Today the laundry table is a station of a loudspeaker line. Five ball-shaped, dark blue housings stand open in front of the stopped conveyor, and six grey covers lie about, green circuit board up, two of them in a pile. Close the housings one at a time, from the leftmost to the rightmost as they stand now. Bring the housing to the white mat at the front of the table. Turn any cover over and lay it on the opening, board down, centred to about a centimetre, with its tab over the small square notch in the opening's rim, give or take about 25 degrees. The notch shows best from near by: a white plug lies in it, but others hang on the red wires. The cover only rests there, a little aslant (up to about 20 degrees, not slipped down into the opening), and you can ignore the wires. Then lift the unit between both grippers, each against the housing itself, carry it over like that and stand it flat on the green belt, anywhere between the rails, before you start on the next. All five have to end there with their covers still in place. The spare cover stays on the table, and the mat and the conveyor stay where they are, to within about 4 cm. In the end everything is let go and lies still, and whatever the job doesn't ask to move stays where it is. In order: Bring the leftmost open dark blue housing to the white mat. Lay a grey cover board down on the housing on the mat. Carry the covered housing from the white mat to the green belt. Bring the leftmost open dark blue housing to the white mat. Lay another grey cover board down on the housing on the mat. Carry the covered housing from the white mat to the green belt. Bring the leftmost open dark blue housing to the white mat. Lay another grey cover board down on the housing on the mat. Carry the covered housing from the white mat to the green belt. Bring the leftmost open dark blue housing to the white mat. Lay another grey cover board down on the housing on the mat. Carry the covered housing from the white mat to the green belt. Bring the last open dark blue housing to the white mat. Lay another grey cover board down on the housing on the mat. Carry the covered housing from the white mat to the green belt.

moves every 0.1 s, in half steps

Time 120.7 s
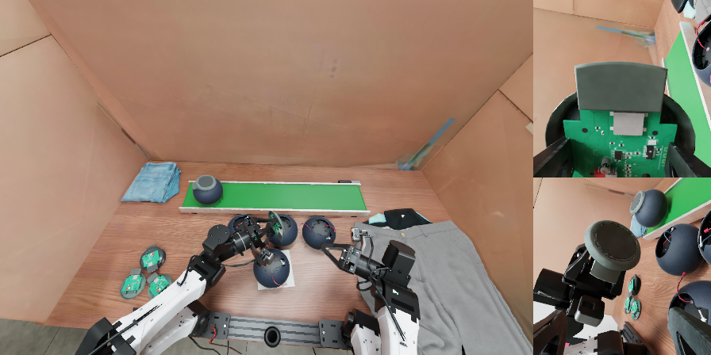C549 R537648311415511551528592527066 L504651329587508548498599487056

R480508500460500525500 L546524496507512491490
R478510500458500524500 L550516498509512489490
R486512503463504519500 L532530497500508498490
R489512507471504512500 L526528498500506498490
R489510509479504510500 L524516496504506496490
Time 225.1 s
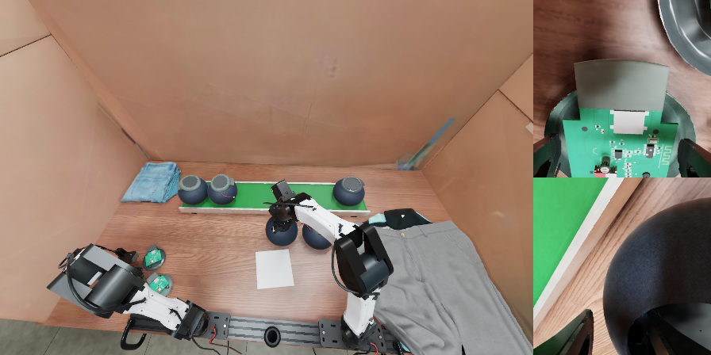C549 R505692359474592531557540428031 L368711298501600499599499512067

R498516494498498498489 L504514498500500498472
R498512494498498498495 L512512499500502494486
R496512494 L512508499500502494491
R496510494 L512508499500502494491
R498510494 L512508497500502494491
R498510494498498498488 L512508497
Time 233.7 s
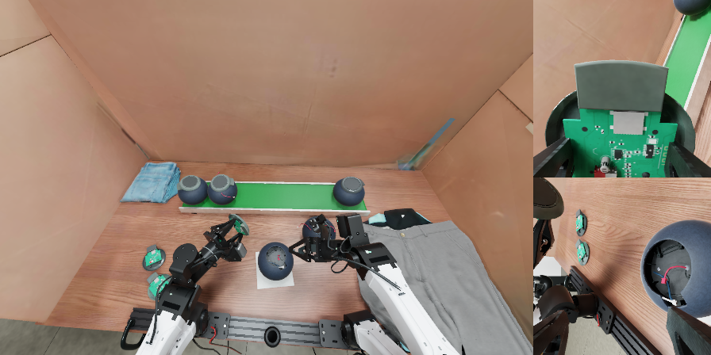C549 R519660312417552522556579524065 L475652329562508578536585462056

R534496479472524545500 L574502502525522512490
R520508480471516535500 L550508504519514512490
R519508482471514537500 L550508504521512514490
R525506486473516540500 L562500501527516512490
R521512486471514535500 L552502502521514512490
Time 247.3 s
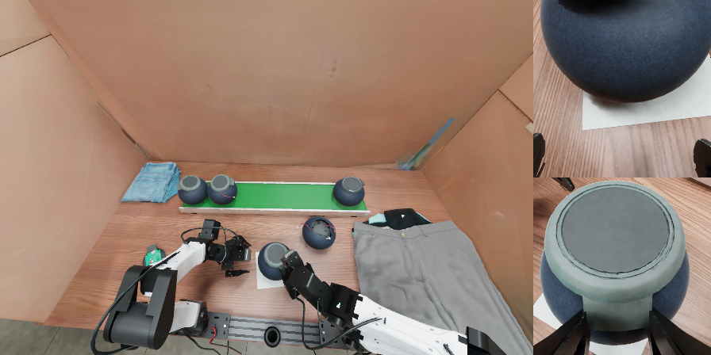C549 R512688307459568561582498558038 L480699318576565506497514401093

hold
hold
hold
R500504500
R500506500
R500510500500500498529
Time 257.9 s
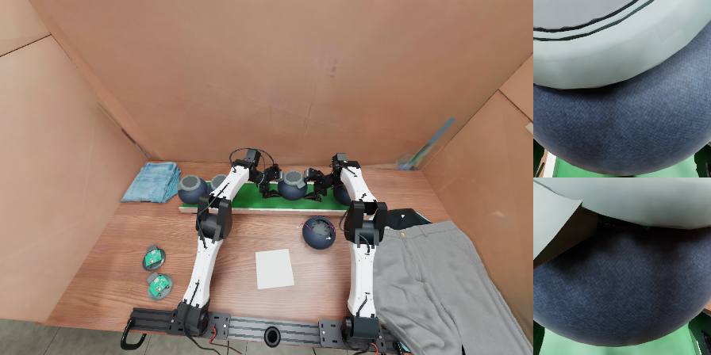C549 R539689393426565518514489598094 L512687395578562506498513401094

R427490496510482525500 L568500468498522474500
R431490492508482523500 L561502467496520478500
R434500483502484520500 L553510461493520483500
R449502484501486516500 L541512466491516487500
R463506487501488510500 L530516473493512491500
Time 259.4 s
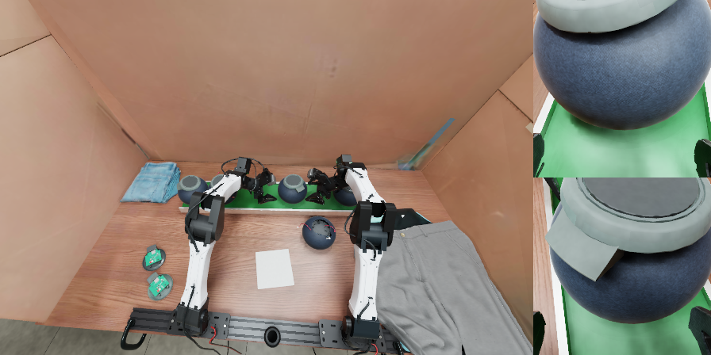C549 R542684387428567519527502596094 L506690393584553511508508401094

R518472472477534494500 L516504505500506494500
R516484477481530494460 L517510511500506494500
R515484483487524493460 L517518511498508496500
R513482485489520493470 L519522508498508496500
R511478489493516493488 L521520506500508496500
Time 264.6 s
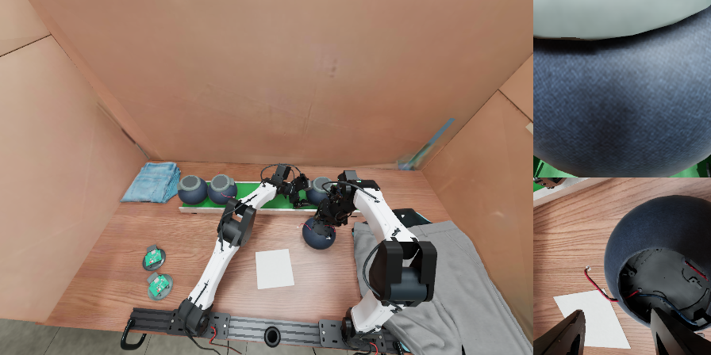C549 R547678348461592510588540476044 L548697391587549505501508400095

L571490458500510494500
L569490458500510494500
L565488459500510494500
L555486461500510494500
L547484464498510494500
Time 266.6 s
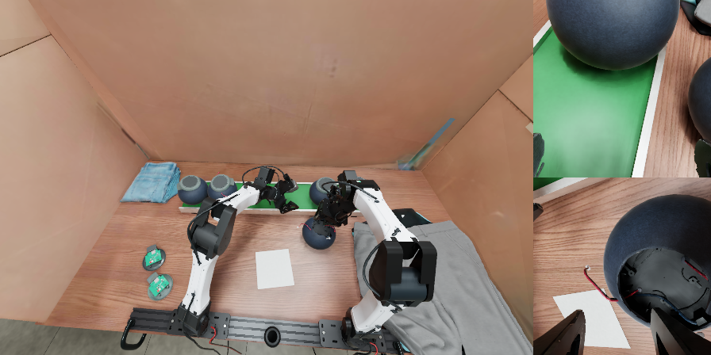C549 R547678347461592509589540476044 L526688378582556515523491403094

L418472477488460505500
L416474477488458505480
L411480473486456505480
L416482475486458505491
L412482475486458505500
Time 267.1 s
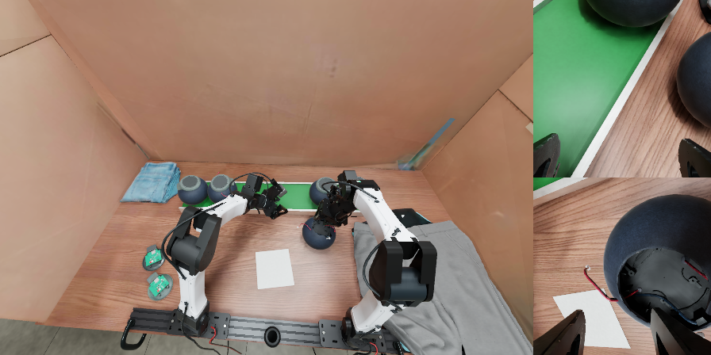C549 R547678347461592509589540476044 L513687370575561524543482411075

L409484471486456505500
L416486475488460505500
L413486473486458505500
L409490467484456505500
L413494467484458505500
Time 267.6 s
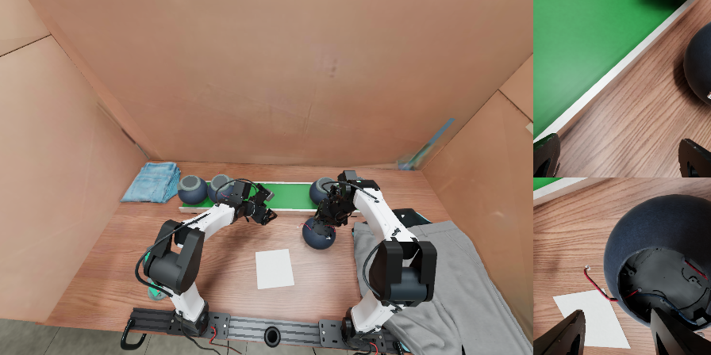C549 R547678347461592509589540476044 L499686362568567531560474424075

L411494465485458507500
L409498461485458507500
L415500465487460507500
L413498465487458507500
L408502459485458507500
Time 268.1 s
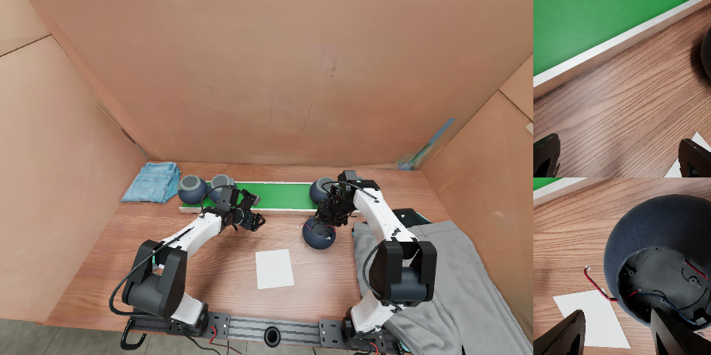C549 R547678347461592509589540476044 L488686355559572535573469439075

L413502463487460507500
L413502463487460507500
L410506459485458507500
L416508461485460507500
L416506459487460509500
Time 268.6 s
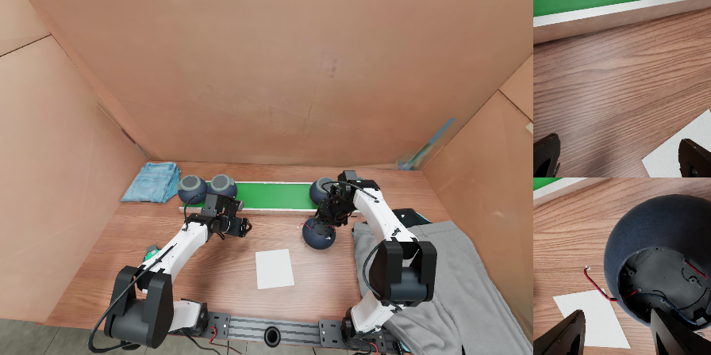C549 R547678347461592509589540476044 L472686346548579537586465462075

L412508455485460509500
L416508459487462509500
L416508459487460509500
L414512453485460509500
L420512454487462509500
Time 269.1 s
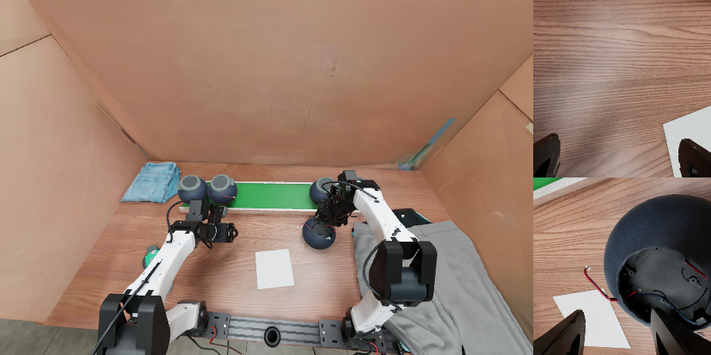C549 R547678347461592509589540476044 L458686337538585536593465486075

L418512455487462511500
L416514451483462511500
L420514454485464511500
L420514454485464511500
L415512449485464511500
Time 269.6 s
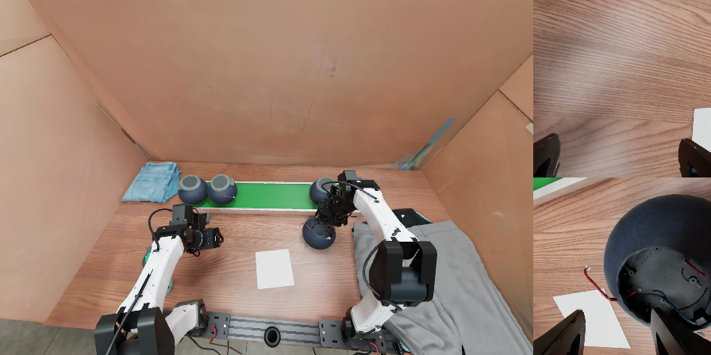C549 R547678347461592509589540476044 L446687330529590532594467507075

L422512450485466511500
L422512452487468513500
L419510448485468513500
L424510452485472515500
L422506452485472515500
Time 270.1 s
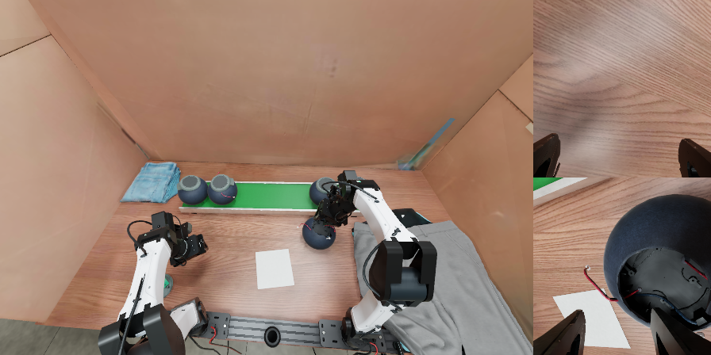C549 R547678347461592509589540476044 L431689320521595525590472534075

L417504449485470515500
L422502454485472515500
L420502456485472517500
L416504451481472516500
L422502452481474516500
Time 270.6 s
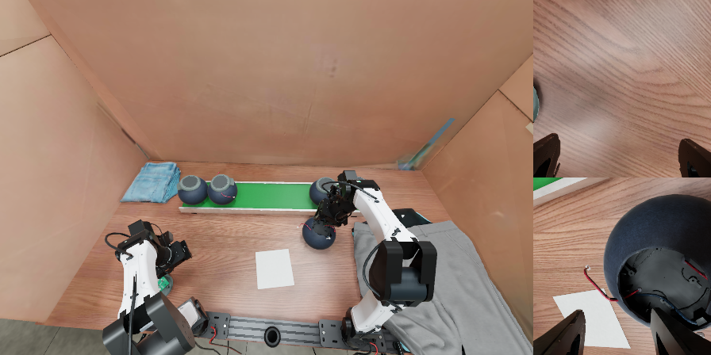C549 R547678347461592509589540476044 L418690312513598518582479554075

L420502450481474516500
L421502448481472516500
L423502446479472514500
L449500460485482513500
L453500464485486513500
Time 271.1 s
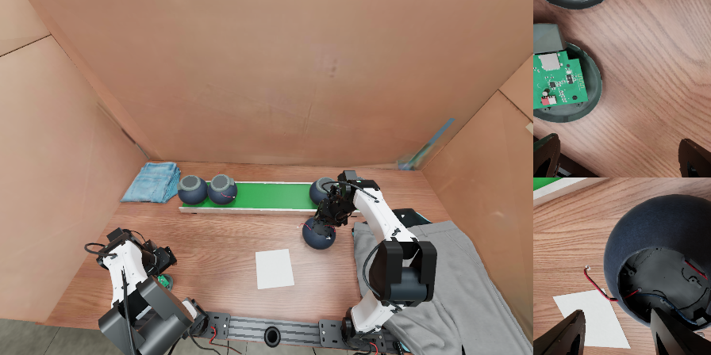C549 R547678347461592509589540476044 L407691305508599510573487567075

L455498466487486511500
L453500464487484511500
L459498465487486511500
L465498469489488511500
L470498472489490509500
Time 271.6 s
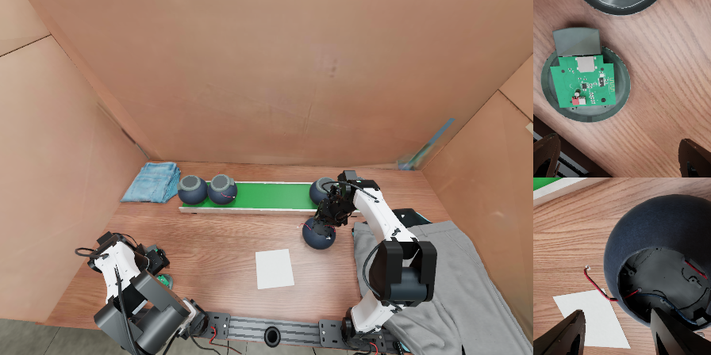C549 R547678347461592509589540476044 L401691302506600506567492573075

L472498472491490509500
L472498474491490509500
L472496474491490509500
L474496474491490509500
L480496478491492509500
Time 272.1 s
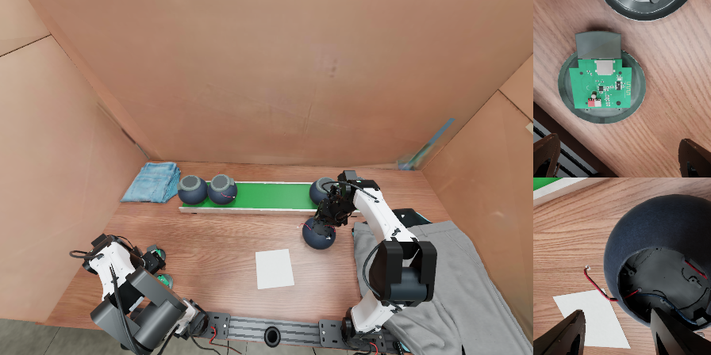C549 R547678347461592509589540476044 L398691300505600503565494576075

L484496479493494509500
L486496481493494507500
L487496483495494506500
L487496483495494506500
L489496483495494508500
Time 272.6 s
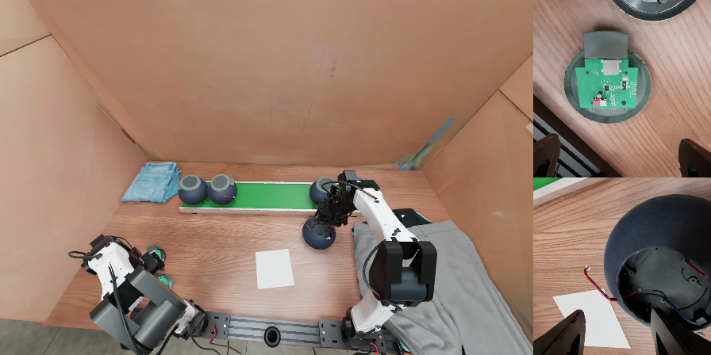C549 R547678347461592509589540476044 L397691299504600502564496577075

L491496487495496506500
L493496491497498506500
L496496494
L498496498
hold
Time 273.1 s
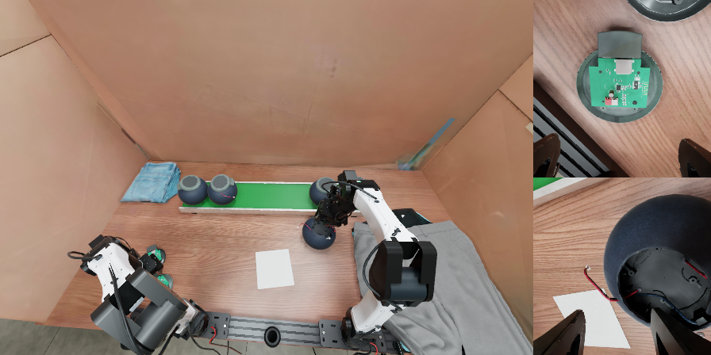C549 R547678347461592509589540476044 L396691297501600500563499577075

hold
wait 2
R494514500 L502518500
R486528501 L500534500
R478550500 L502562498
R473568492 L505586494498500494500
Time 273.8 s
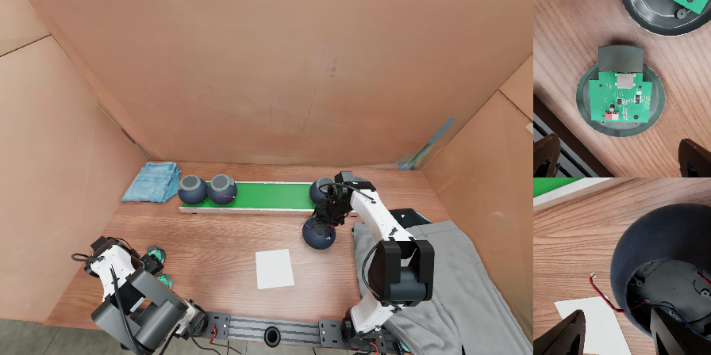C549 R544680349461591512589541478044 L394695298498600502563500578075

R481560488492502501500 L509574489495500490500
R491546485490502501500 L515564487495500488500
R499536488490504499500 L509556493497502492500
R499532490492502499500 L511544493497502492500
R501532490492502499500 L515532491495502490500
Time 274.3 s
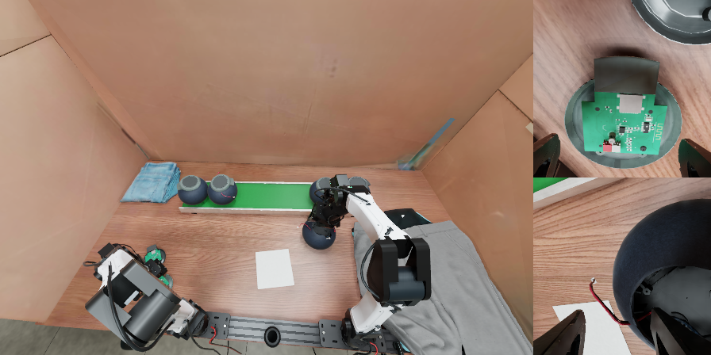C549 R542684349461591512588541478044 L394704298499600501562500579075

R501530488492502499500 L513520493496504494500
R503530490492502499500 L511520493498504494500
R503530490492502499500 L512520495498504494500
R501524492492500499500 L514518495498504494500
R501516494 L512514495498502494500
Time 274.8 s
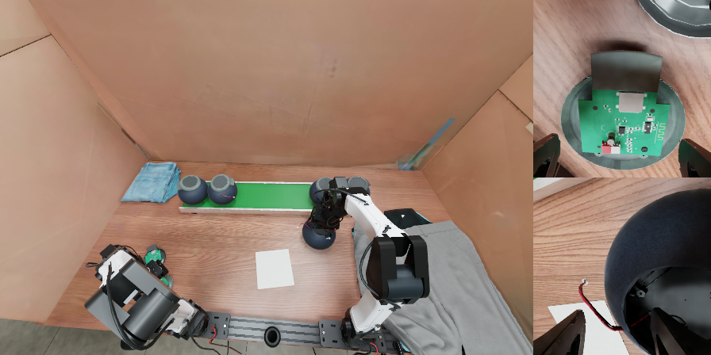C549 R542687348461591509588540476044 L395706297501600500562500578075

R502506498 L506508498
R496514498 L502514500
R492524501 L502522500
R488532501 L504530500
R488534501 L504530498
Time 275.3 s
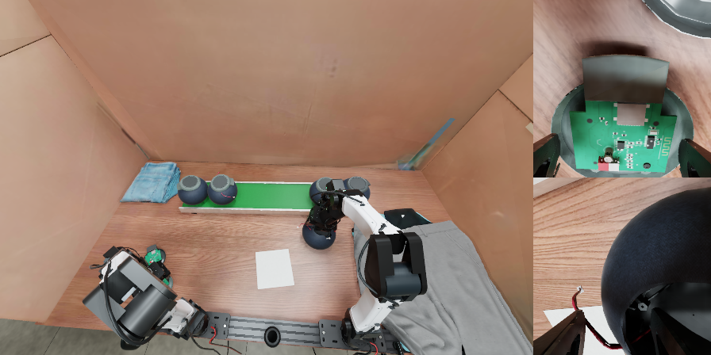C549 R541690348461591509588540477044 L395709297501600500562499578075

R492524501498502500489 L504520500500500498472
R498514500498502498489 L504508500500500498472
R498514496498500498484 L506508498500500496486
R498512496498498500489 L506508498498500496491
R498508496498498500495 L506508498498500496491
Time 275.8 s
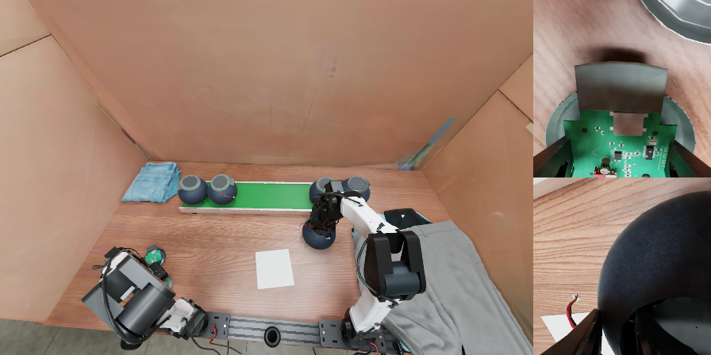C549 R540692348461592510588540476023 L394711297501600500563500578056

R498506496 L506506498498500496491
R498506496 L506506498
R498506498 L506506498
R498506498498500500488 L506506498
R498506496498500500488 L506508498
R502504496498500498494 L506508498
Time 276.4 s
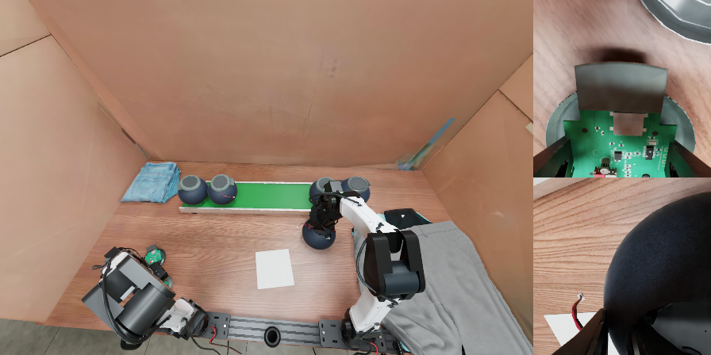C549 R539692349460591510588541477016 L394711297501600500563500578056

R506506496 L506506498
R506506496 L506506498
R506504496 L506508498
R506504496498502498485 L500498500
R504504496 L494488504
R504492496 L493460507
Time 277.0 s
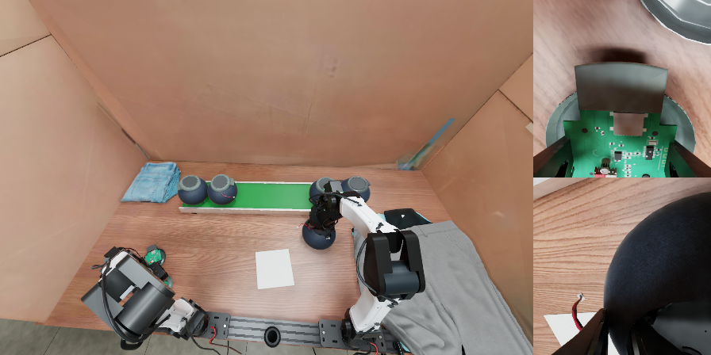C549 R539692349460591510588541477016 L395711297502600499563499578056

R504482496 L487436509
R502478500 L479430514504500506490
R502444502 L481412514507500511490
R502412502 L494394504507500509490
R501408518508500499490 L493410507507500511490
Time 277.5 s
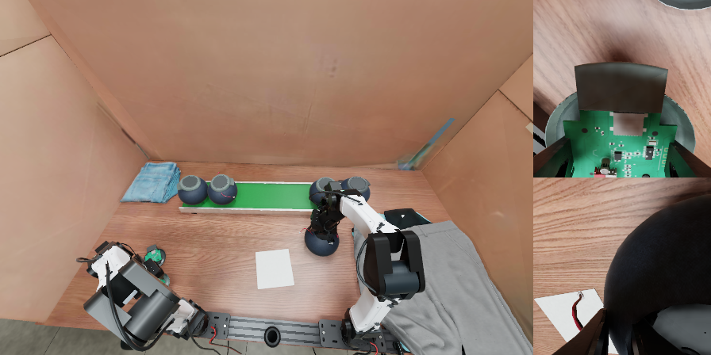C549 R540691342463593499589535472016 L396698296506600497563499578056

R496410545522500504490 L485434511509500513490
R494424549527500506490 L487462509507500509490
R493436537523500506490 L491472509504500506490
R495440533521500506490 L489474509505500508490
R495440533521500506490 L489474509505500508490
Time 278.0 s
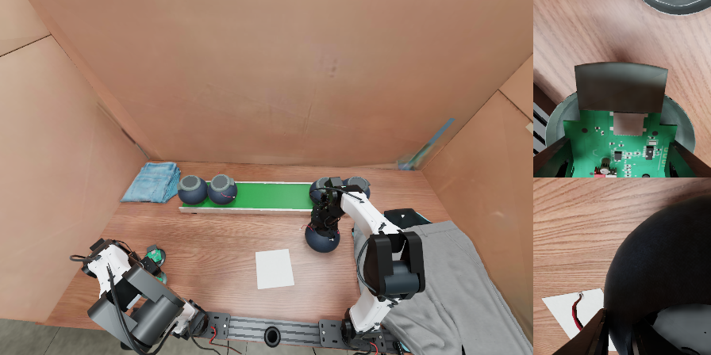C549 R540688344463593501589536473015 L396694296504600498563499578056

R495440533521500506490 L489476509505500508490
R493440533521500506490 L489476509505500508490
R493446531521500506490 L491480509504500506490
R494456521516500505490 L496488504
R495466508510500505490 L498496502
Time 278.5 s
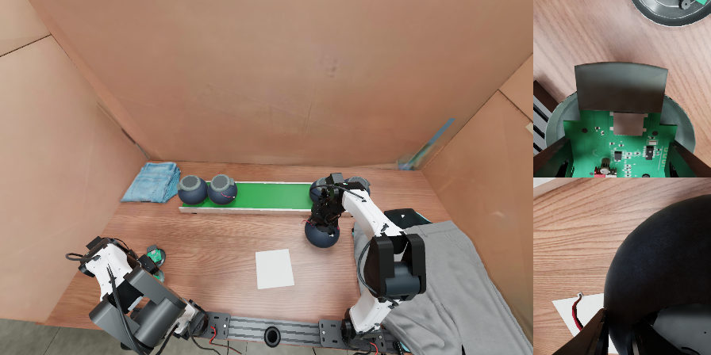C549 R540684348463593506589537475015 L394692297501600500563499578056

R494476504506500503490
R496486502
R498496500
hold
hold
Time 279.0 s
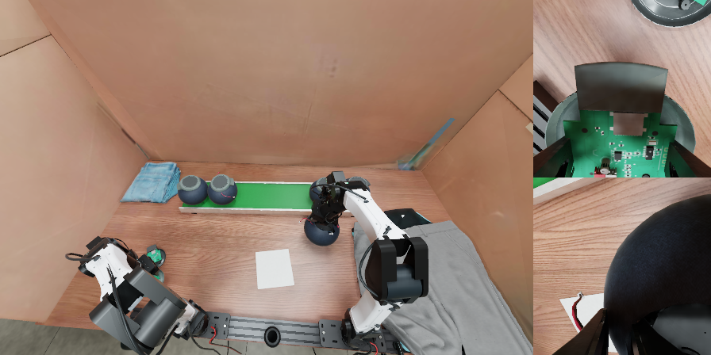C549 R539680348461592508589540476015 L394691297501600500563499578056

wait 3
R491500493500498500490 L506498501502502502490
R481502486500496500490 L510496505504506504490
R461506467500492500490 L519492508508514505490
R442512449498488500490 L531492509511522507490
R445522446496488498490 L535500507508522503490
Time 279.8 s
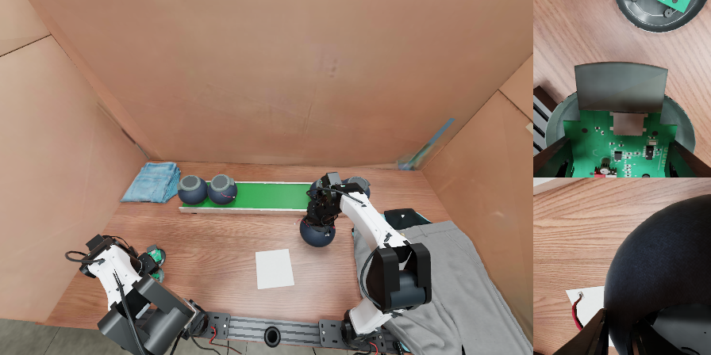C549 R534678345460591509589541481015 L395688298496600504566499575056

R445528444494490499490 L541506507508524503490
R445532442494490499490 L541508509510526503490
R438532435494488497490 L543506510512528505490
R456528447494492497490 L533506509508524503490
R456528449494494497490 L533508511508524503490
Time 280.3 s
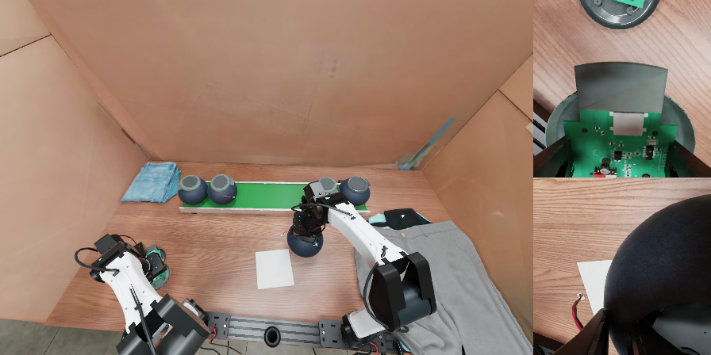C549 R520679335458591505590542491015 L401685300490599514577498564056

R454532448494492495490 L537510511508526503490
R443534437494490495490 L541506513512528505490
R460532449494494495490 L531508509510522503490
R464532453495494492490 L531508511508524503490
R458532451495494492490 L535510513508526503490
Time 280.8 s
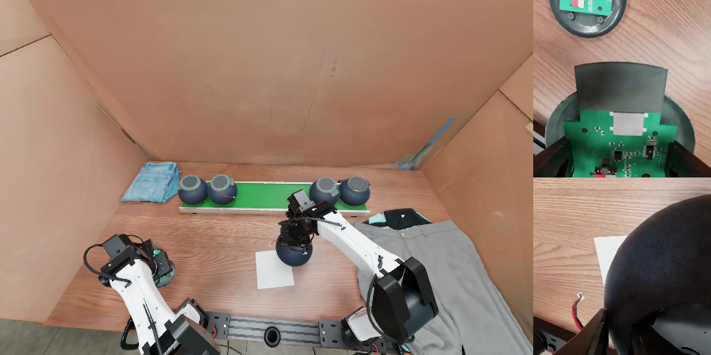C549 R510680326457590501590543497015 L406683302487597523584498554056

R447534440495490492490 L539508515511530507490
R464534451495496492490 L531510509508522503490
R466538455495498492490 L535508511510526505490
R462540453497498490490 L541506515513532507490
R466540455497498490490 L539506515513530507490
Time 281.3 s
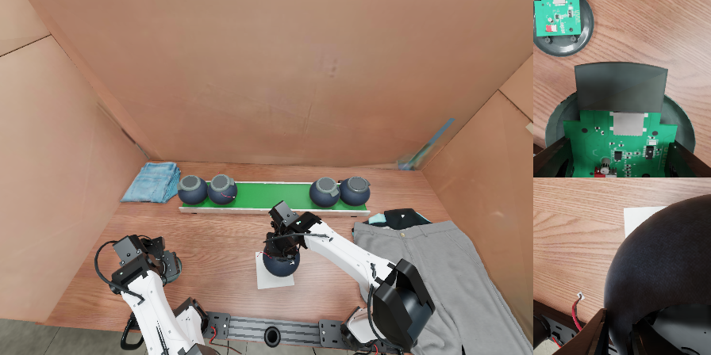C549 R496682316457590498590543506015 L412679305484592535592501538056

R477550464495502490490 L542504519513532509490
R490560477497504490490 L548502520515538511490
R503570484497506488490 L554502522517542513490
R511578487495504486490 L554498524519542512490
R517578491495504486490 L554498524519544512490
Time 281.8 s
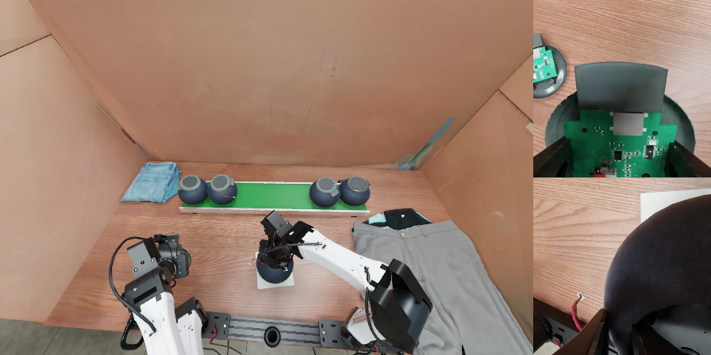C549 R492685312455589498589545506015 L421675309484584551598508517056

R515576493495502486490 L554498522517542515490
R515568493495502486528 L554500522517544515490
R513558493493502485528 L552500522517542517490
R512540497495502486520 L550500522517540517490
R512530499493502485500 L550500520518538519490
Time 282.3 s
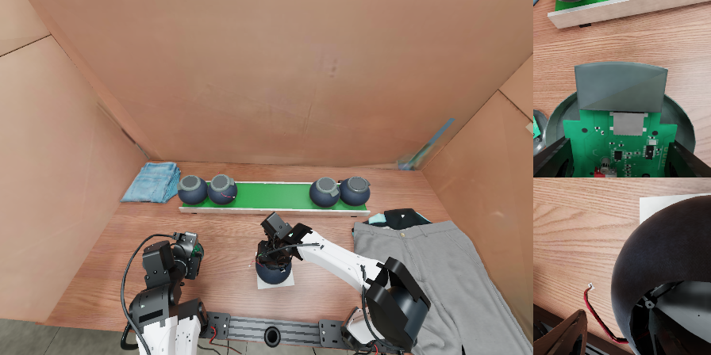C549 R491688313455589499589545506042 L433669315495571571597520486056

R518510502493502487500 L546500520516536519490
R523492506495502488500 L542502521516536521490
R538482503500506498500 L540502521516534523490
R548470504505508510500 L542502521516536523490
R560468499508512521500 L542500521518536525490
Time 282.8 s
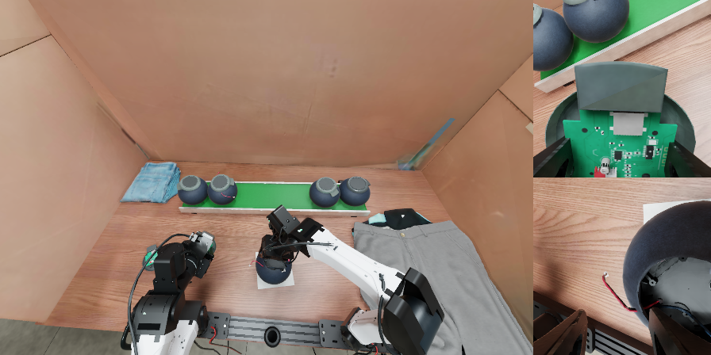C549 R494678314452588502588548504042 L443664319508559580588534467056

R569488486504512526500 L542502523518536525490
R569504482502514528524 L544502522518536525490
R565504481500514530524 L544504522518536525490
R562502479501512532511 L546504520518538527490
R559502481499512534500 L548506520518540527490
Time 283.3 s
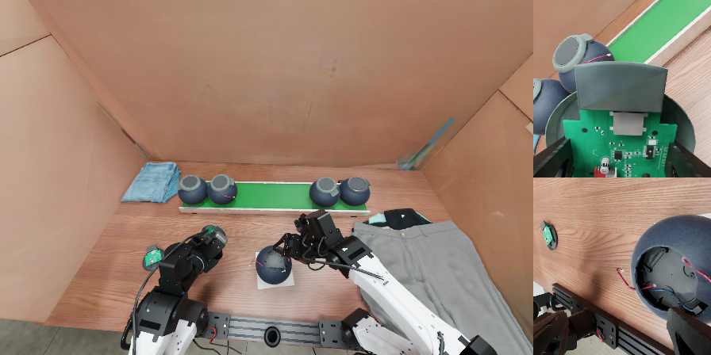C549 R508666314432571520572569501065 L453659323522546586573551454056

R557502481499512536500 L552506522516542527490
R555502481499510538500 L556510521514544527490
R552500480499510540500 L560514521514546527490
R551498482499508542500 L564516519516546527490
R547496482497508542500 L569518512518546525490
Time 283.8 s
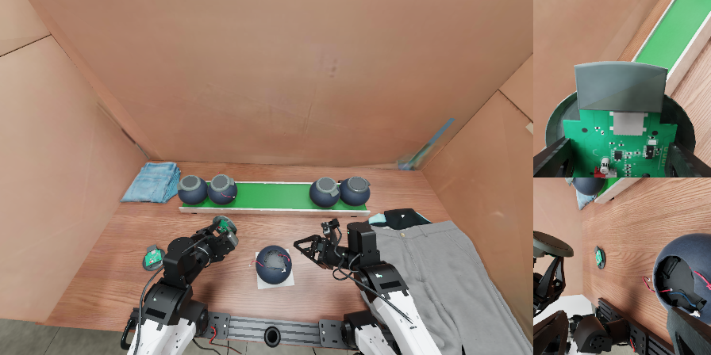C549 R521656313419545537549587502065 L462652328537534586552570450056

R547494484498508544500 L575522508520544522490
R545494484498506546500 L581524503526542518490
R543494486496506548500 L584528501527538514490
R523500492492502543500 L584534499525536514490
R508510495483500540500 L582538499525532514490
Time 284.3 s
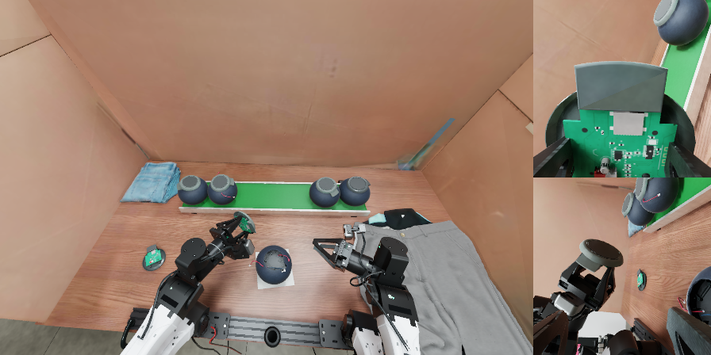C549 R531646312415516550526595516065 L479648329559516579533585458056

R492526503472498530500 L580538499527530514490
R489544513464502523500 L580538499527530514490
R494550519463504517500 L578540498527530516490
R498552520469506511500 L582542495527530516490
R504552520472508506500 L584542491527532516490
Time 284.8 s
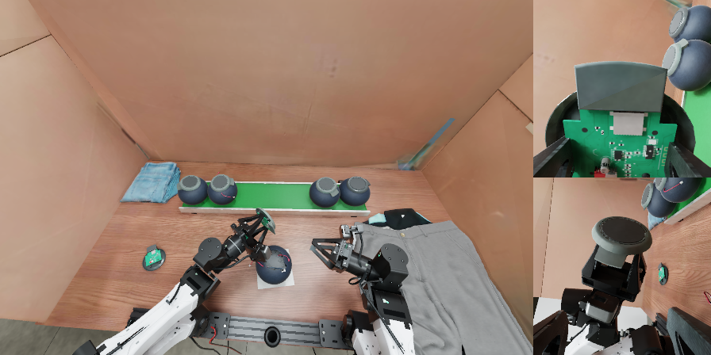C549 R529643310411506546514598514065 L497646331575496566524595479056

R504550520476508504500 L581540489529532516490
R506550520480508502500 L553542488517524515490
R506550520480508502500 L549540486515522515490
R505540518484506501500 L549520486521522508490
R503528514490504501500 L553520488519524508490
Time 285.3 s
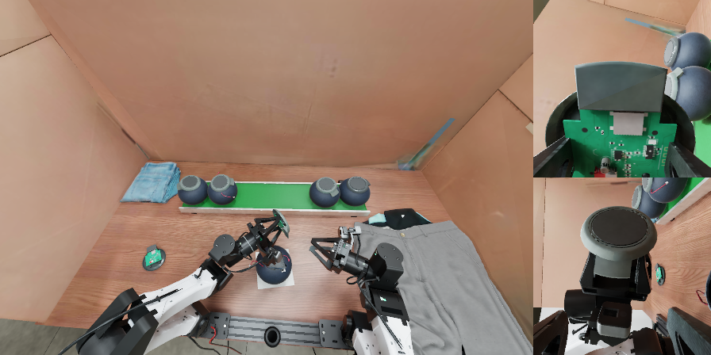C549 R530648312413509548513599506065 L509650330584492553515598491056

R502514506 L539516491513518507490
R500504502 L535502489514516505490
L533498489514514503490
L531500491514514503490
L528502494512512501490
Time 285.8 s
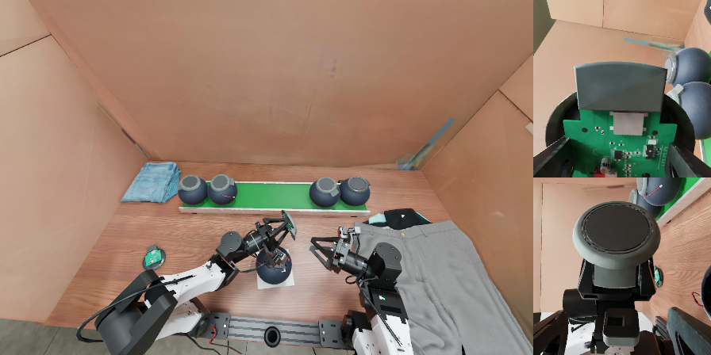C549 R530649313413509549513599504065 L515650330589489545513599498056

L526504494510512501490
L522506494508510501490
L521504492508510501490
L521502492508510501490
L517504493506508501490
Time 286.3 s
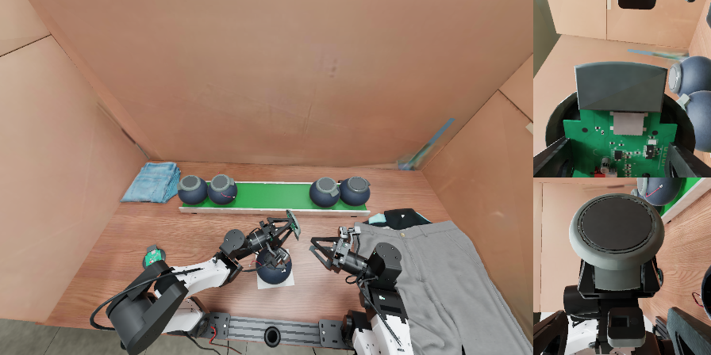C549 R530649313413509549513599504065 L518650330591488540512599503056

L514506495504504502490
L510506495
L508504495
L506504498
L506504498
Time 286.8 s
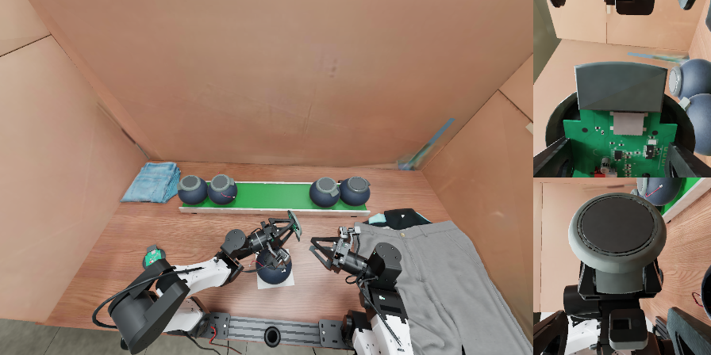C549 R530649313413509549513599504065 L519650329591487539512599504056

L504504500
L502504500
hold
hold
hold
R496500500
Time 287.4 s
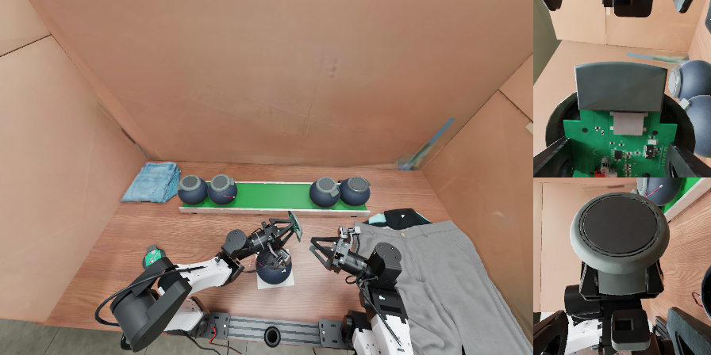C549 R530649313413509549513599504065 L519650329592487538512599504056

R492502503
R485504509
R479506518496502498500
R480508524494504499500
R484508527496508498500
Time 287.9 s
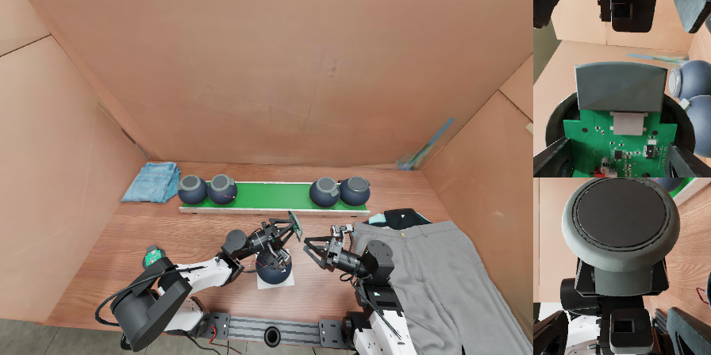C549 R525650313410509543513599506065 L519650329592487538512599504056

R488504527498510498500
R492504523498510498500
R494506523496508498500
R494504521498508498500
R492502521498508498500
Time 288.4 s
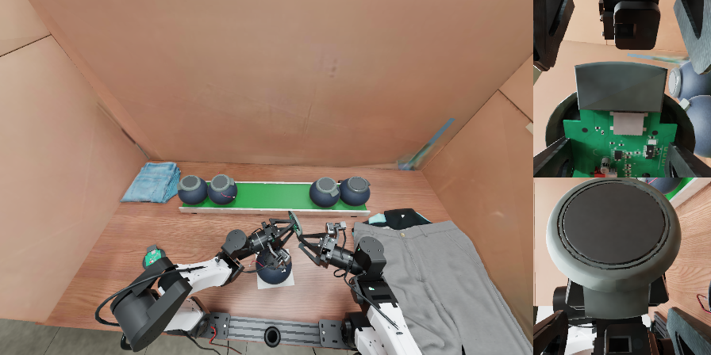C549 R522651316411511544514599505065 L519650329592487538512599504056

R495498516500508498500
R499496514500508498500
R501492514502506500500
R503490512502506500460
R503492510502506500460
